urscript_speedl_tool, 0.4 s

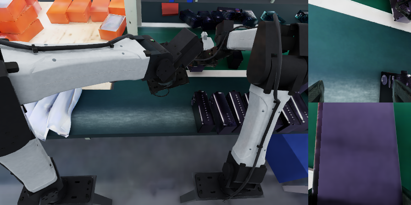R 218 516 592, -35 81 47, 93 24 28, 72. L 61 404 371, 17 80 58, 94 -31 16, 74. Camera 563, 3 82 57, 100 -3 0

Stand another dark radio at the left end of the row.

speedl(in_tool([-0.064, -0.047, -0.053, 0.34, 0.09, 0.25]), a=5) # right
rq_move(176) # right
speedl(in_tool([0.081, 0.056, 0.051, -0.27, -0.18, -0.19]), a=5) # left
rq_move(50) # left
